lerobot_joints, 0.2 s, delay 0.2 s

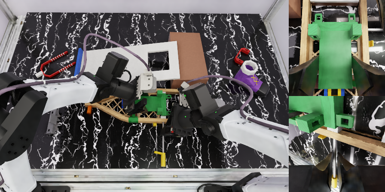R joints 29 85 34 -9 -21 41, 207 -93 25, 23 53 -82, -3 -83 -55, 6. L joints -35 114 64 -2 45 40, 309 -27 36, -3 -83 -56, -100 3 1, 58. Camera -10 -11 724, 45 -1 -89, 0 -100 1
{"right_j1.pos": 29.1, "right_j2.pos": 84.7, "right_j3.pos": 33.7, "right_j4.pos": -9.4, "right_j5.pos": -21.4, "right_j6.pos": 40.6, "right_grip.pos": 7, "left_j1.pos": -34.9, "left_j2.pos": 113.9, "left_j3.pos": 64.4, "left_j4.pos": -1.8, "left_j5.pos": 44.8, "left_j6.pos": 40.1, "left_grip.pos": 68}

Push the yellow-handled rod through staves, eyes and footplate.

{"right_j1.pos": 27.9, "right_j2.pos": 86.5, "right_j3.pos": 37.0, "right_j4.pos": -9.3, "right_j5.pos": -20.3, "right_j6.pos": 39.2, "right_grip.pos": 0, "left_j1.pos": -34.9, "left_j2.pos": 113.9, "left_j3.pos": 64.4, "left_j4.pos": -1.9, "left_j5.pos": 44.8, "left_j6.pos": 40.1, "left_grip.pos": 52}
